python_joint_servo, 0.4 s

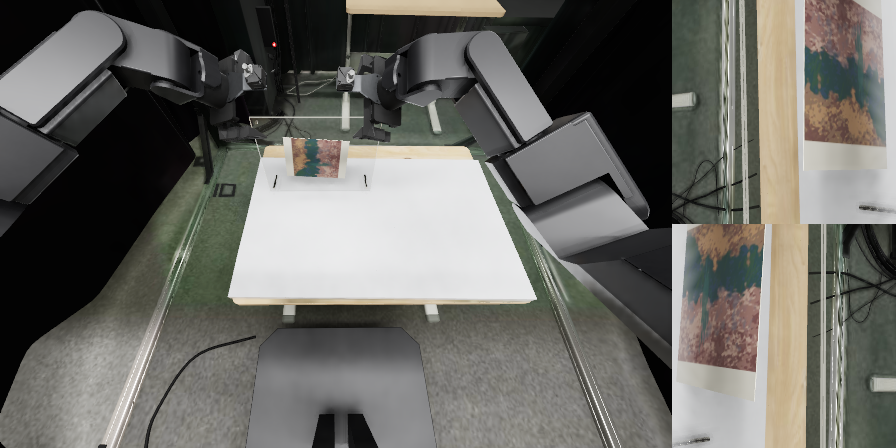R joints -54 19 40 -84 -22 56 55, 658 -29 313, 49 50 -71, 82 1 57, 99. L joints 61 -42 -53 84 24 -55 -31, 658 175 312, 48 -50 -72, -83 2 -56, 98. Torso joints 103. Base. Camera 221 24 603, 50 -1 -87, -1 -100 1
right.servo_j([-0.938, 0.330, 0.691, -1.459, -0.387, 0.981, 0.963])
right.gripper.move(0.099)
left.servo_j([1.067, -0.740, -0.925, 1.459, 0.425, -0.964, -0.533])
left.gripper.move(0.098)
torso.move(0.103)
base.move(0.000, 0.000, 0.000)

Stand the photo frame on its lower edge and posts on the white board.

right.servo_j([-0.928, 0.335, 0.688, -1.478, -0.387, 0.977, 0.968])
right.gripper.move(0.100)
left.servo_j([1.059, -0.745, -0.920, 1.476, 0.421, -0.959, -0.534])
left.gripper.move(0.100)
